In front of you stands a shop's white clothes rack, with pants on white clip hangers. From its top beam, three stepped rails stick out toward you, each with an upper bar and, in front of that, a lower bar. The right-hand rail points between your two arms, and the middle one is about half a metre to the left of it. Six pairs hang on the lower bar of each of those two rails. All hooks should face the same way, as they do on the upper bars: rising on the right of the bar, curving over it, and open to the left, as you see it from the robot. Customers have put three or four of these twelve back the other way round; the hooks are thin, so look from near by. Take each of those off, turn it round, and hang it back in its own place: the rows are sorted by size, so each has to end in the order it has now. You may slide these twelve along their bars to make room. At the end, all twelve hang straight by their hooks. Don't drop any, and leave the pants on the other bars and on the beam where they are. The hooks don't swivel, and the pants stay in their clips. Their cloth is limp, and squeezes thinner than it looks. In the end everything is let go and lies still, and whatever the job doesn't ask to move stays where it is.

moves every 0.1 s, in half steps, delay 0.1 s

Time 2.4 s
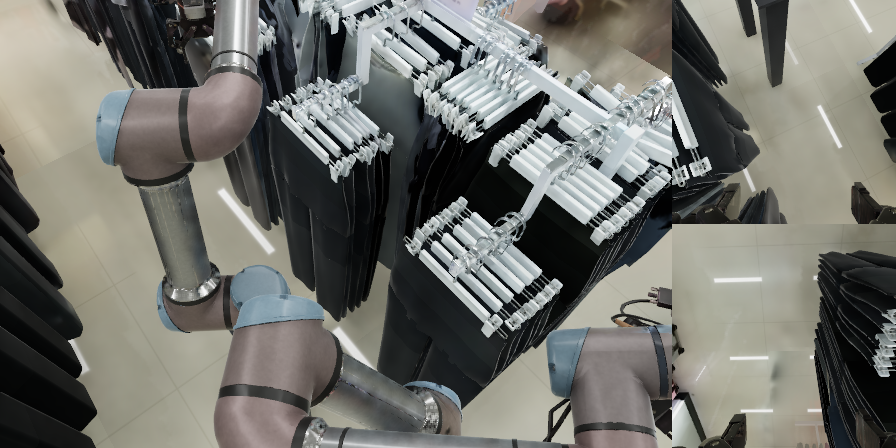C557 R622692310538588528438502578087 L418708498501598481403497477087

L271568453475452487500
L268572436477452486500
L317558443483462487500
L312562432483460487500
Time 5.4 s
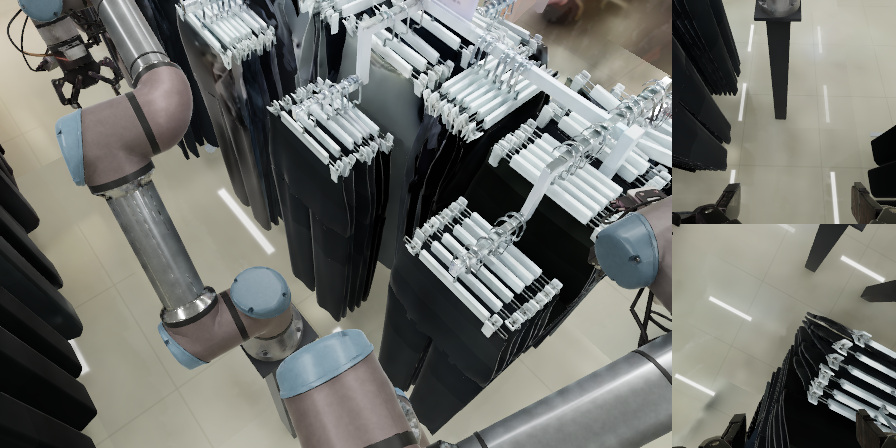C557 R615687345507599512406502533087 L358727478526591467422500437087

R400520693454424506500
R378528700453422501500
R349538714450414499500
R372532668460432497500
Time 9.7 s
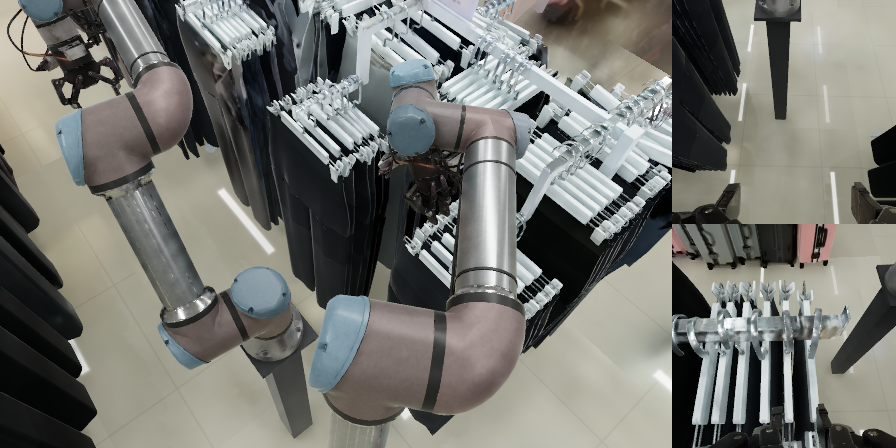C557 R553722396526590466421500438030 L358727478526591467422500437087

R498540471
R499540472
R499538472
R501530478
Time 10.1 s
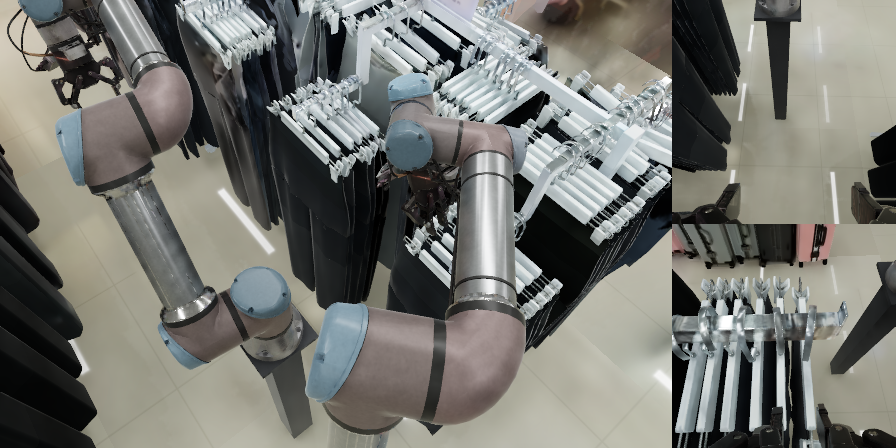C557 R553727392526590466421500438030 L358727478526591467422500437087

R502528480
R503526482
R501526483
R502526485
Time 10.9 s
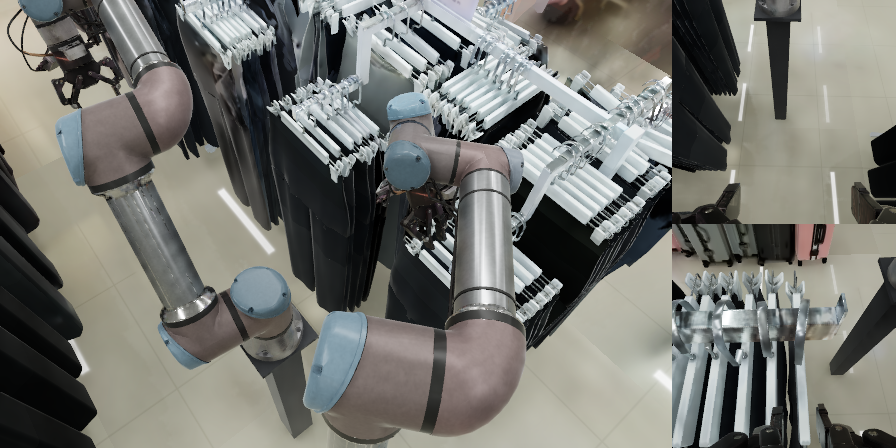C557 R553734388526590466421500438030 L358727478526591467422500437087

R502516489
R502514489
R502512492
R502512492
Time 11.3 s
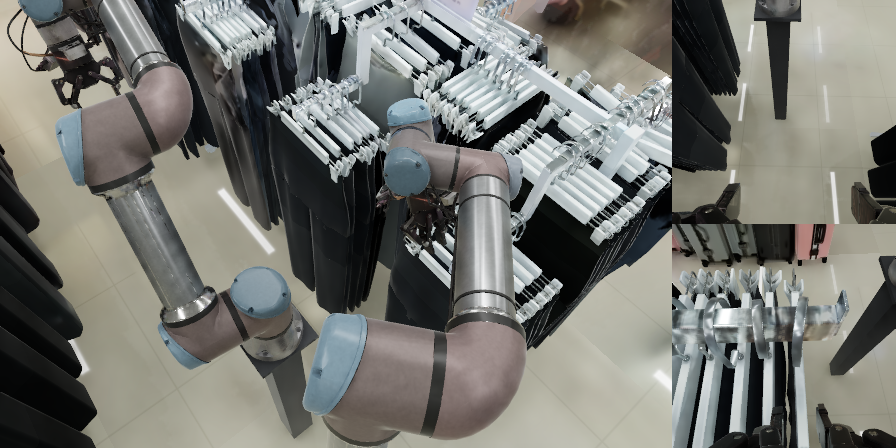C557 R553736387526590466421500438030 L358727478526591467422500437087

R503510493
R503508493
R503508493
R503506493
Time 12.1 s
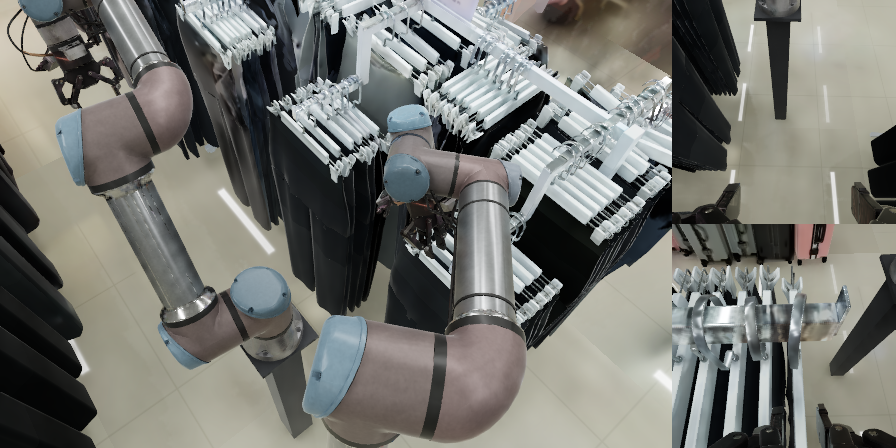C557 R553739386526590466421500438030 L358727478526591467422500437087

R501506494
R501506494
R501506494
R502506496
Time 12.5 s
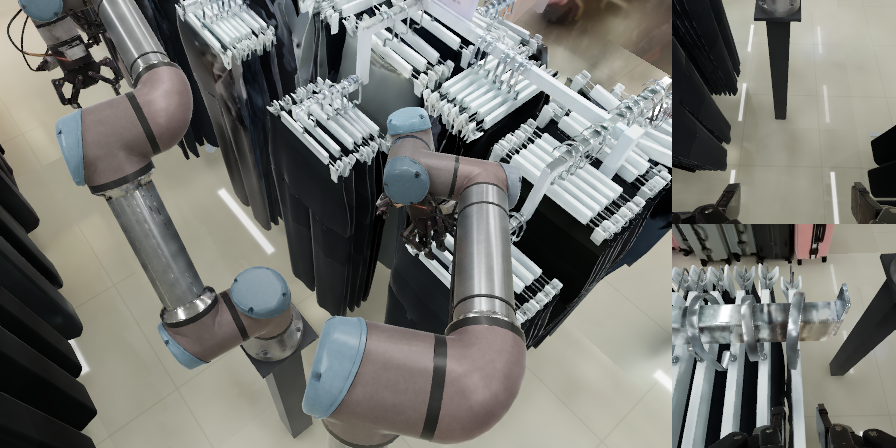C557 R553740385526590466421500438030 L358727478526591467422500437087

R502504496
R502502496
hold
hold
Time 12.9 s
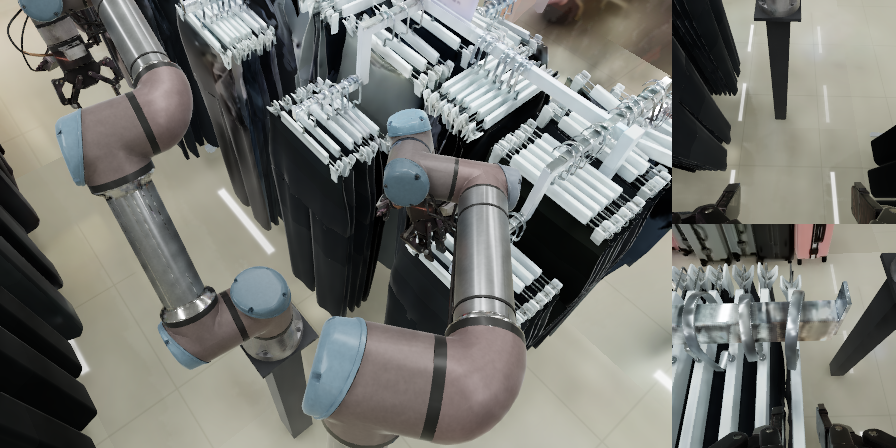C557 R553740385526590466421500438030 L358727478526591467422500437087

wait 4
R503510498
R507518496
R507518496
R507522493
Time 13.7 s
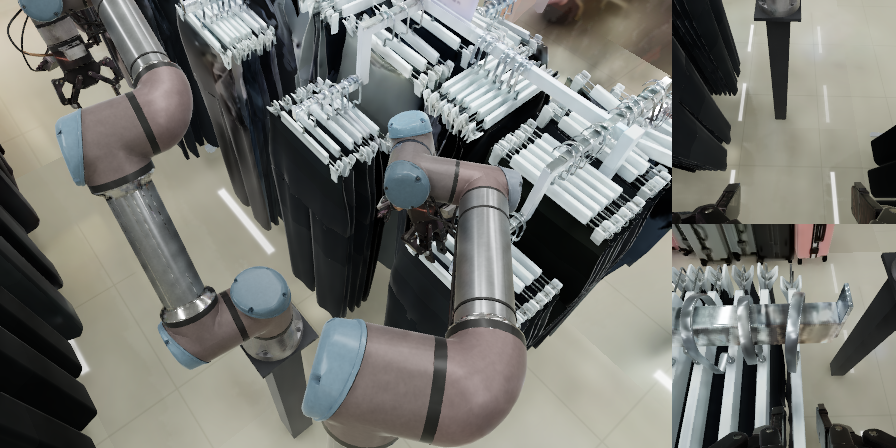C557 R554741384526591467421500438030 L358727478526591467422500437087

R507522493
R506524491
R506524491
R506524491
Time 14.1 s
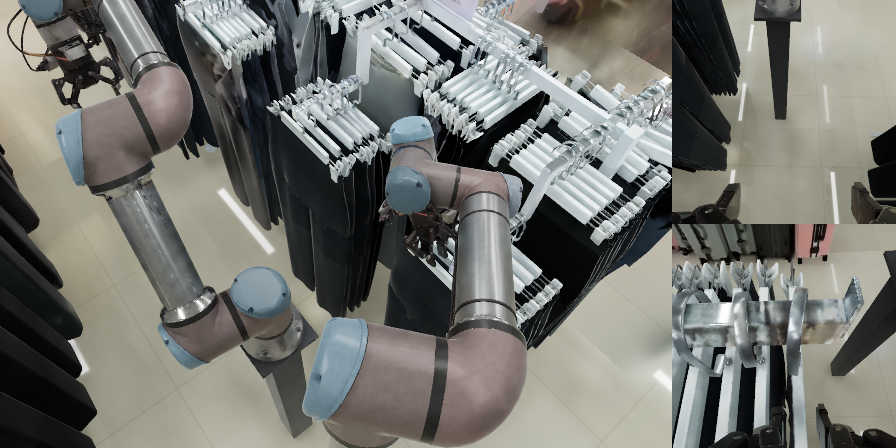C557 R555744383526591467421500438030 L358727478526591467422500437087

R505522492
R506518494
R504516495
R504516495
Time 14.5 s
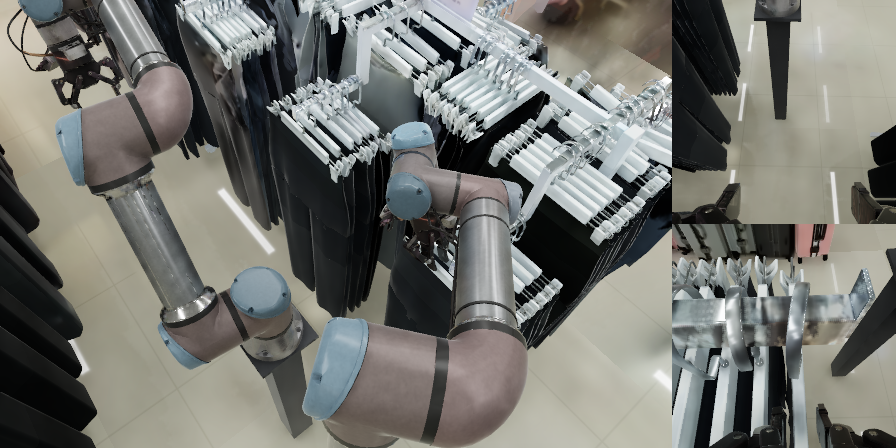C557 R555746383526591467421500438030 L358727478526591467422500437087

R504514495
R502514496
R502512496
R502512496
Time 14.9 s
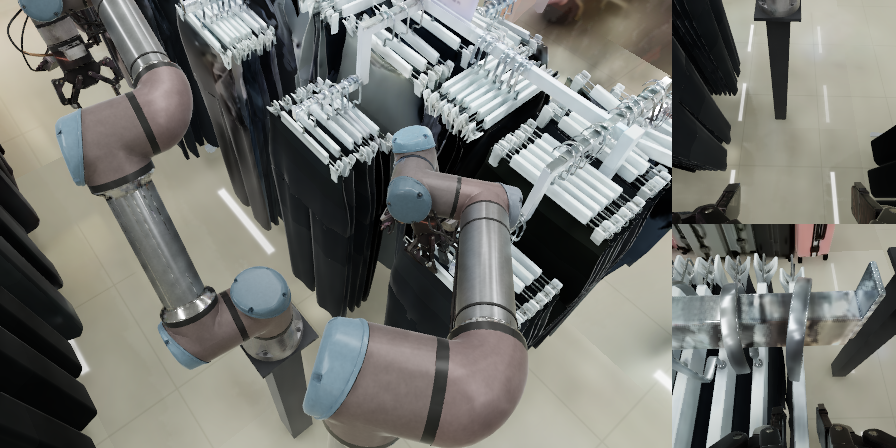C557 R556748382526591467421500438030 L358727478526591467422500437087

R502510496
R503510498
R503508498
R502508499
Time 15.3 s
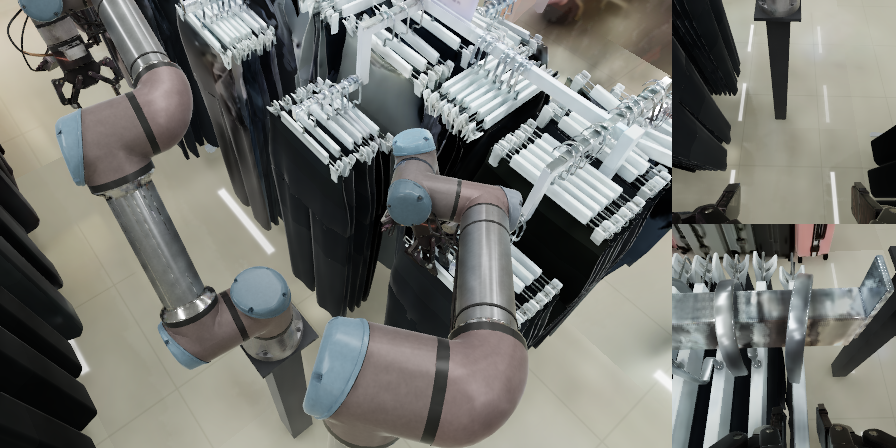C557 R556749381526591467421500438030 L358727478526591467422500437087

R502508499
R501508497
R501510497
R502510496
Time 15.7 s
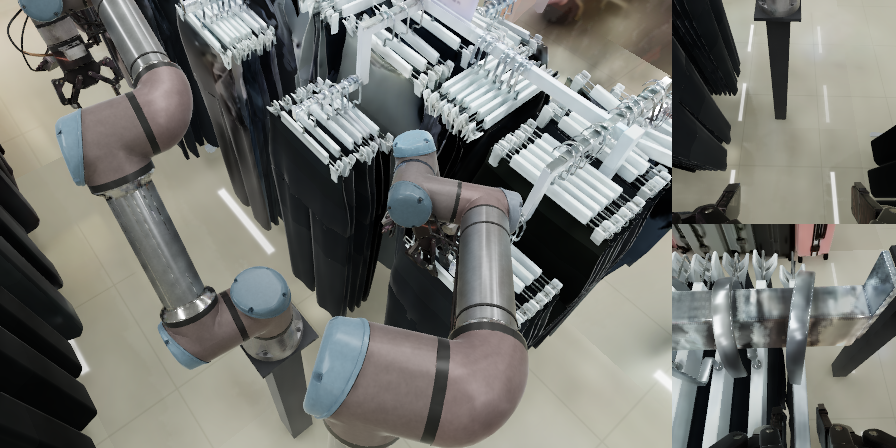C557 R556750381526591467421500438030 L358727478526591467422500437087

R502510496
R503508498
R502508499
R502504499
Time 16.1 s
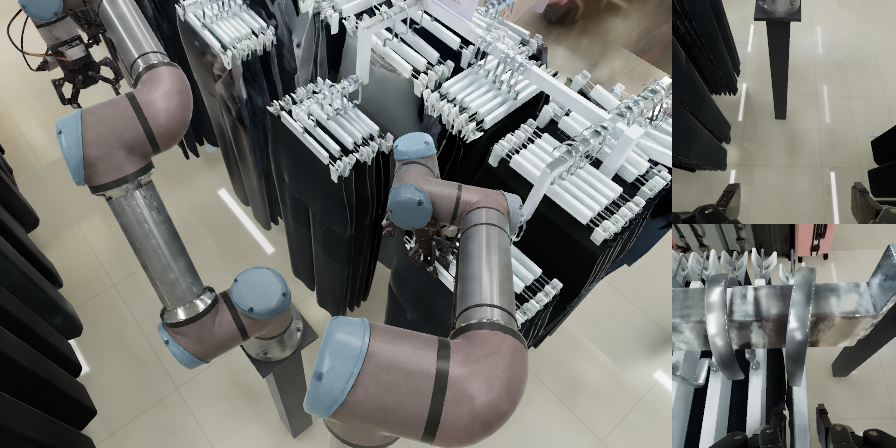C557 R557751381526591467421500438030 L358727478526591467422500437087

hold
hold
hold
hold
R498502501500500500471
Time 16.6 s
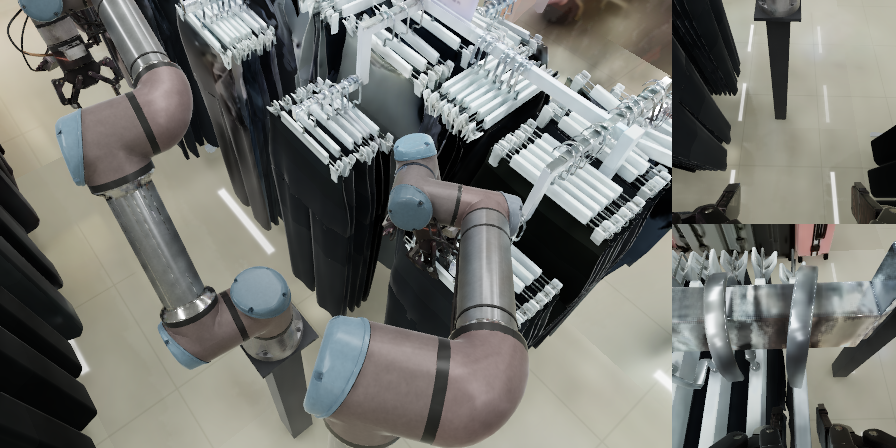C557 R557752381526591467421500438030 L358727478526591467422500437087

R498502501500500500471
R498502501500500500471
hold
R500502500500500500481
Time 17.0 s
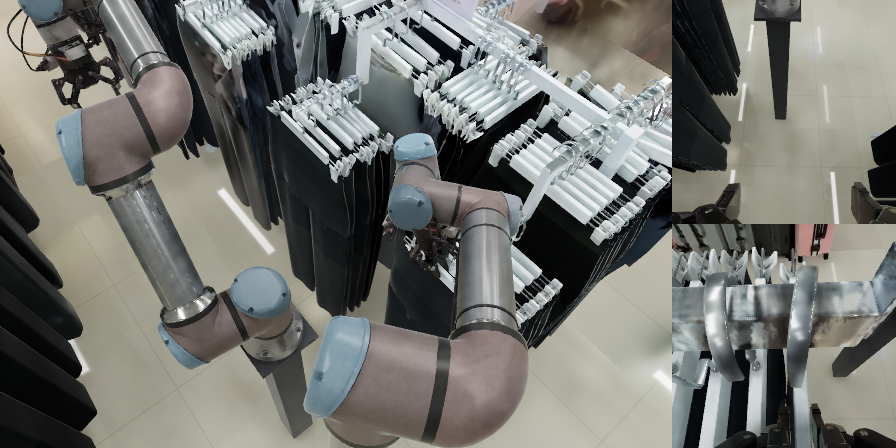C557 R557752381526591467421500438016 L358727478526591467422500437087

R500502500500500500487
R500502500500500500487
R500502500500500500487
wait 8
R497492502
R495482503
R490468511
R485456517
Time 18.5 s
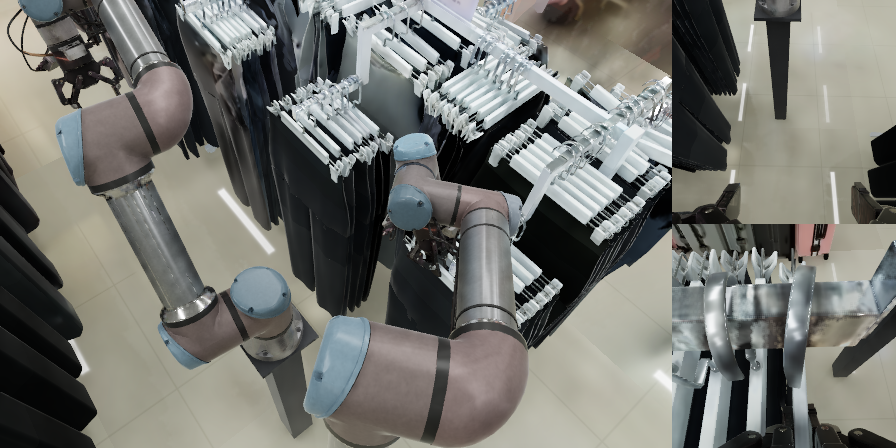C557 R557751381526590467421500438013 L358727478526591467422500437087

R486450519
R487448517
R490450514
R491452513
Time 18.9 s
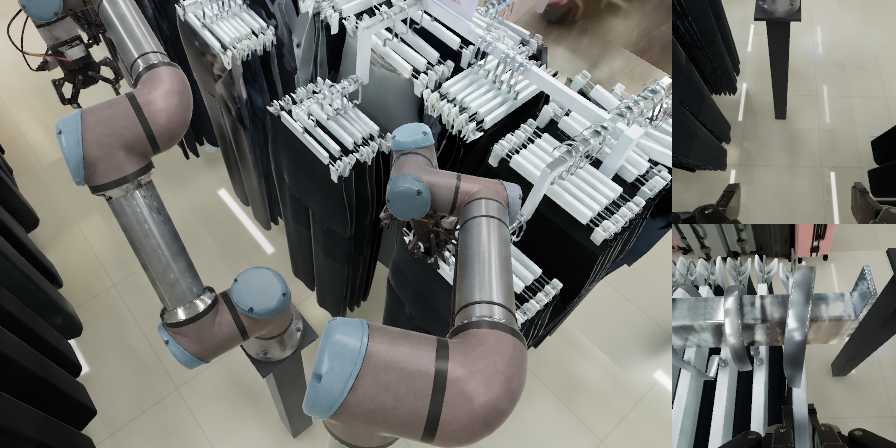C557 R555746383526590467421500438013 L358727478526591467422500437087

R494464509
R496474505
R498484504
R498490501
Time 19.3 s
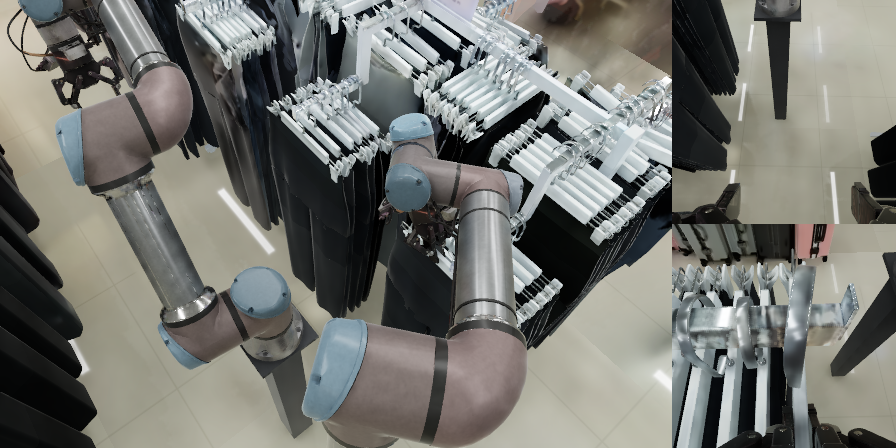C557 R554742384526590466421500438013 L358727478526591467422500437087

R498494501
R500496500
R500496500
hold
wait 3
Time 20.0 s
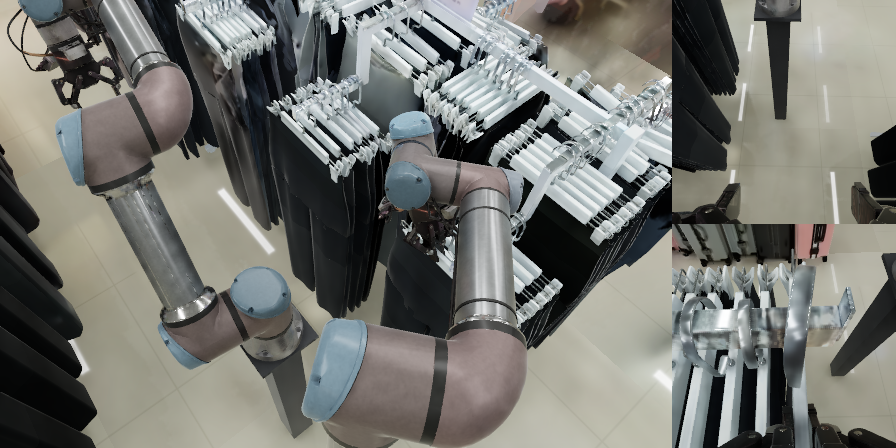C557 R554741384526591467421500438013 L358727478526591467422500437087

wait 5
R492500510
R486498519
R478496528
R472496534
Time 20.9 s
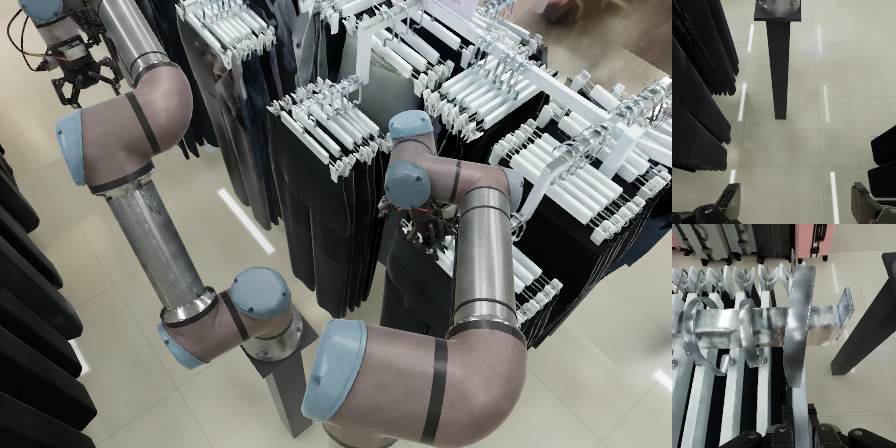C557 R554740385526591467421500438013 L358727478526591467422500437087

R470496538
R470496538
R468496539
R473496532
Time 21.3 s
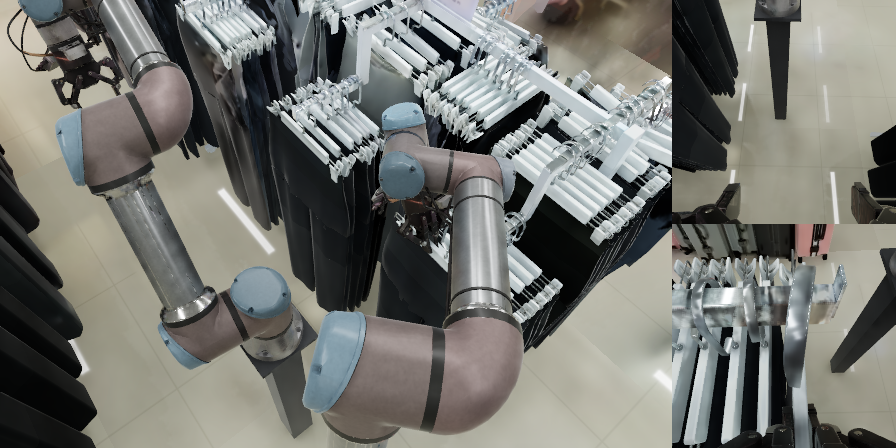C557 R550740389526591467421500438013 L358727478526591467422500437087

R469498526500496500490
R465500520
R460502518500492500490
R456502516500490500490
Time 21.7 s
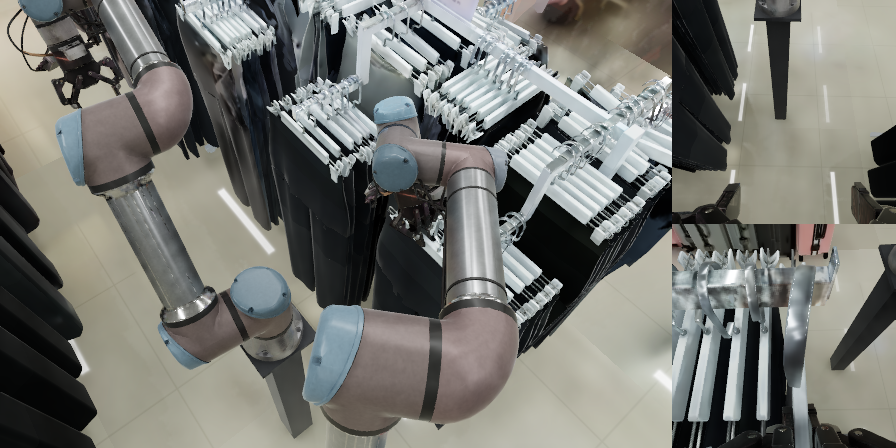C557 R547739392527591467422500437013 L358727478526591467422500437087

R454502517498490501490
R451502517498490501490
R451502517498490501490
R453502516500490500490
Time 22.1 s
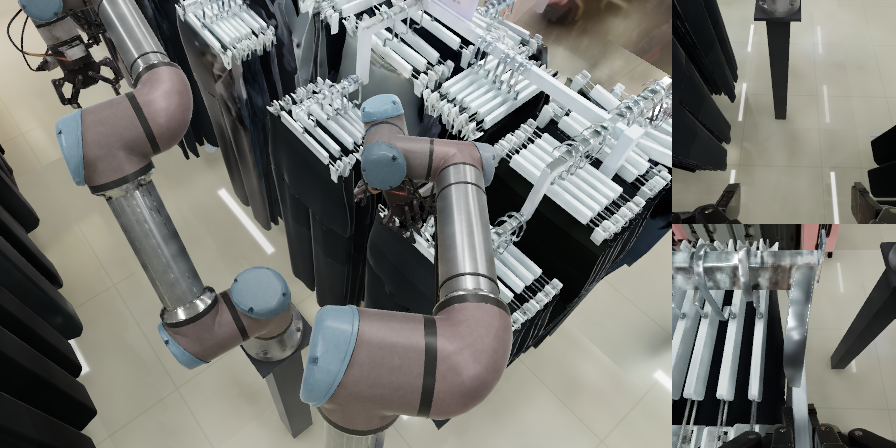C557 R542739394528591468424500434013 L358727478526591467422500437087

R453502516500490500490
R453502516500490500490
R454502517500490500490
R454502517500490500490
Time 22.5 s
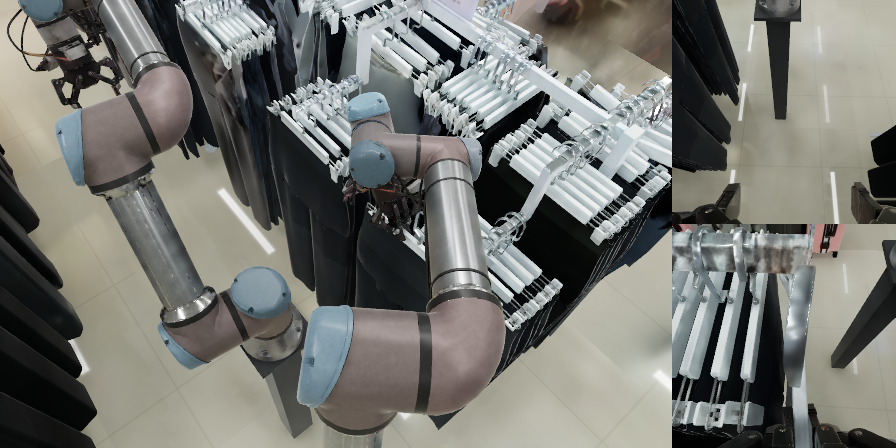C557 R536739396529591470427500431013 L358727478526591467422500437087

R451502517500490500490
R451502517499490498490
R451502517497490499490
R453502516497490499490
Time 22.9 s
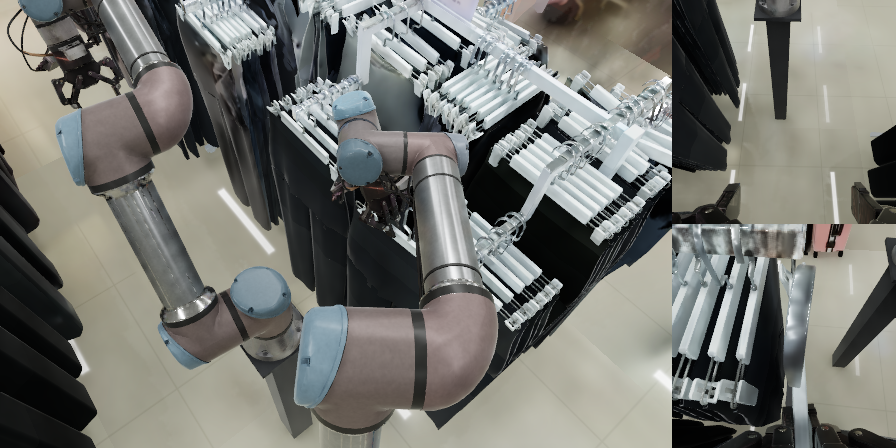C557 R531739398530591471430500428013 L358727478526591467422500437087

R454502517500488500490
R454502517500488500490
R454502517500488500490
R454502517500488500490
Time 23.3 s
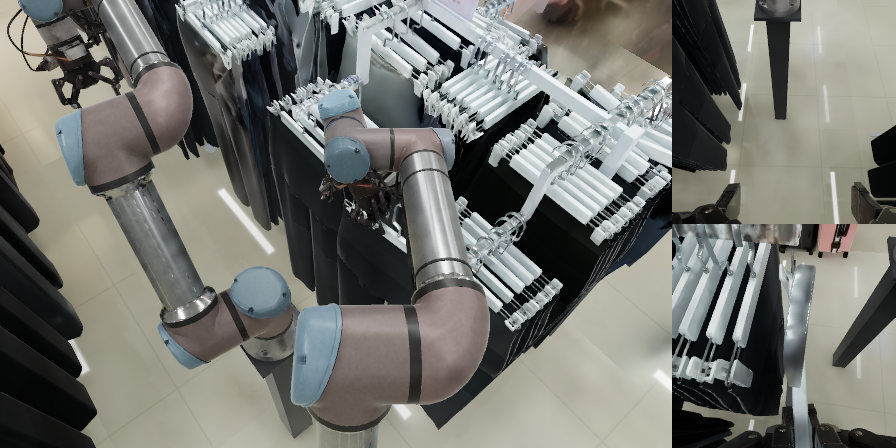C557 R525739400531591472433500425013 L358727478526591467422500437087

R452502518500488500490
R452502518499488498490
R452502518499488498490
R456502516499488498490
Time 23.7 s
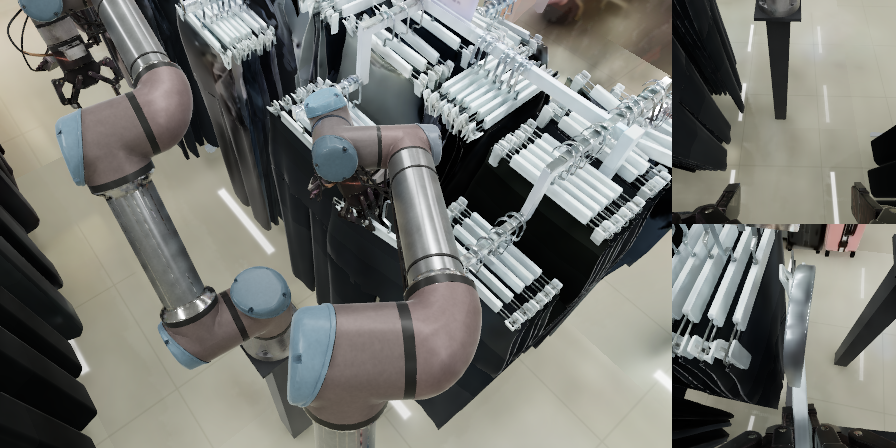C557 R520739402533591474437500422013 L358727478526591467422500437087

R456498516500488500490
R457492515500488500490
R457486515500488500490
R457482515498488501490
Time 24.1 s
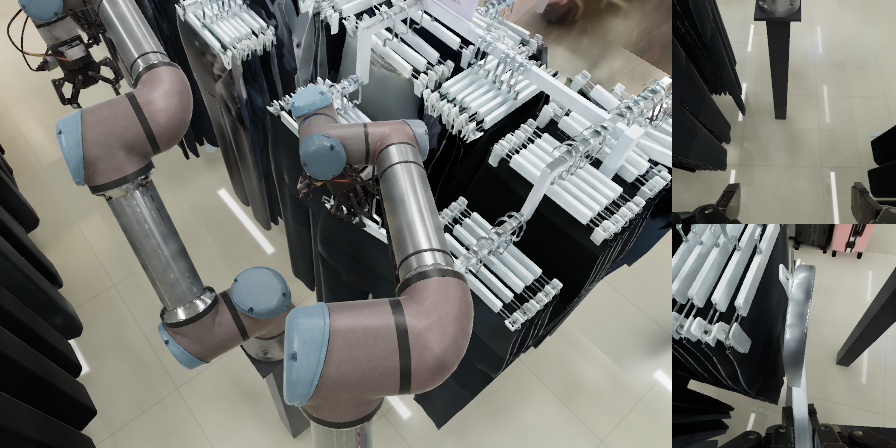C557 R514738404534591475441500419013 L358727478526591467422500437087

R462482515497488499490
R439452524497478499490
R420426534499470498490
R407418540499462498490
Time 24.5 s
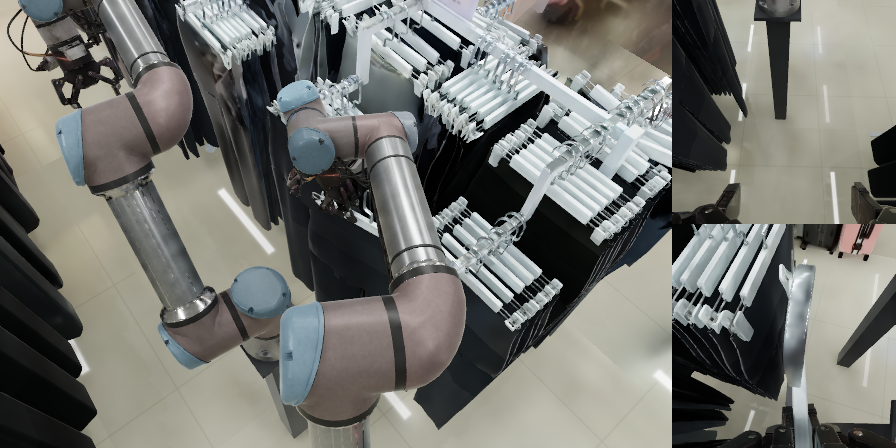C557 R509735406535591477446500416013 L358727478526591467422500437087

R402418543500456500490
R414442540500456500490
R428462536500458500490
R440480533499460498490
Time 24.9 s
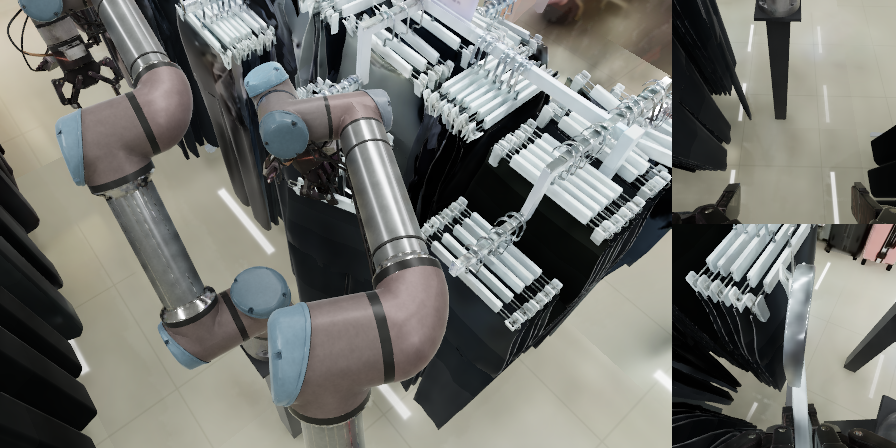C557 R498725411539591483461500408013 L358727478526591467422500437087

R450492529499464498490
R457498532499458498490
R463500535500450500490
R473502536500442500490
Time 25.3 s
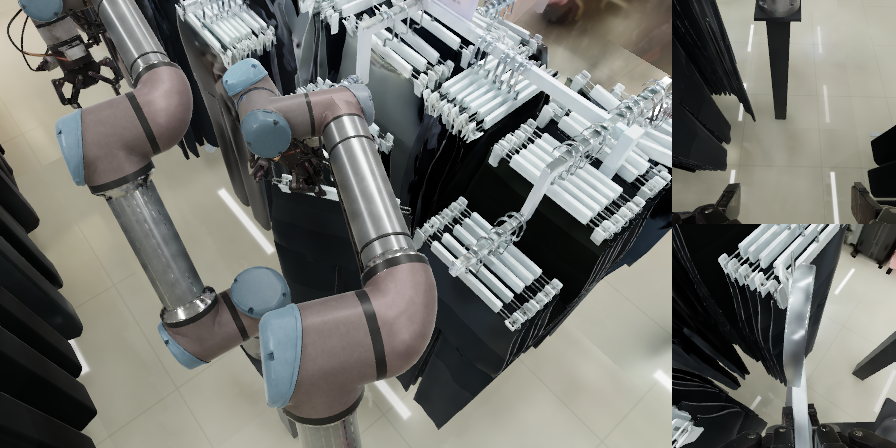C557 R492723415541590490476500403013 L358727478526591467422500437087

R485502536500436500490
R499502529499434498490
R512498526502432499490
R523500518501434497490
